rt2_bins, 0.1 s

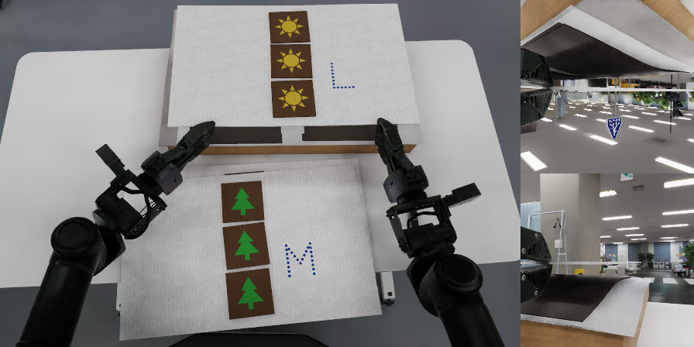R 569 -270 121, 97 24 -2, -2 0 -100, 3. L 557 85 119, 76 -65 -2, 2 -1 100, 3. Camera 168 -16 867, 36 0 -93, 1 -100 1

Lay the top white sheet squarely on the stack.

0 128 128 125 128 129 128 255 128 128 125 128 129 128 255
